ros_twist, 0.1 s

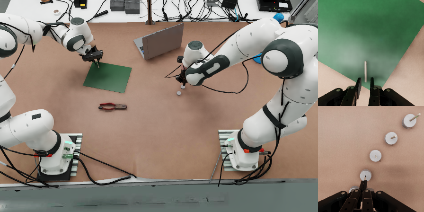R 383 -223 60, 0 0 -100, -1 -100 0, 3. L 592 377 23, -1 0 -100, -31 95 0, 22. Camera -222 -25 1076, 40 -3 -91, -3 -100 2

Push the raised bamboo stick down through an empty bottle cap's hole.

right_twist: {linear: {x: 0.000, y: 0.000, z: -0.003}, angular: {x: 0.00, y: 0.00, z: 0.00}}
right_gripper: {position: 0.000}
left_twist: {linear: {x: 0.003, y: 0.000, z: -0.006}, angular: {x: 0.00, y: 0.00, z: 0.00}}
left_gripper: {position: 0.021}
